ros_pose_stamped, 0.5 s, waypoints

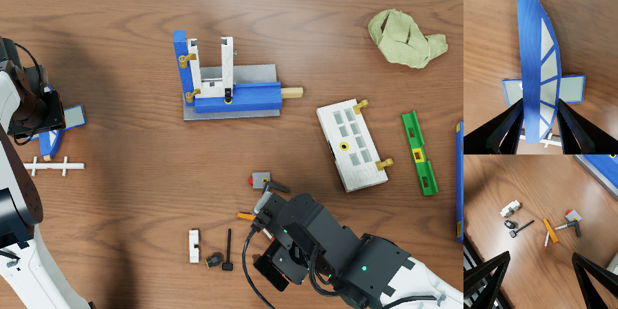R 180 -38 99, 33 41 -85, 78 -62 0, 91. L 418 401 25, 17 3 -98, 23 -97 1, 43. Camera 34 36 901, 34 0 -94, 0 -100 0
right_pose: {position: {x: 0.1801, y: -0.0377, z: 0.0986}, orientation: {x: -0.866, y: -0.419, z: -0.246, w: 0.120}}
right_gripper: {position: 0.0912}
left_pose: {position: {x: 0.4175, y: 0.4007, z: 0.0250}, orientation: {x: -0.989, y: -0.118, z: -0.088, w: 0.004}}
left_gripper: {position: 0.0429}

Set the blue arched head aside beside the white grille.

right_pose: {position: {x: 0.1802, y: -0.0377, z: 0.0986}, orientation: {x: -0.866, y: -0.418, z: -0.246, w: 0.119}}
left_pose: {position: {x: 0.4087, y: 0.3844, z: 0.0797}, orientation: {x: -0.990, y: -0.081, z: -0.112, w: 0.007}}
left_gripper: {position: 0.0000}
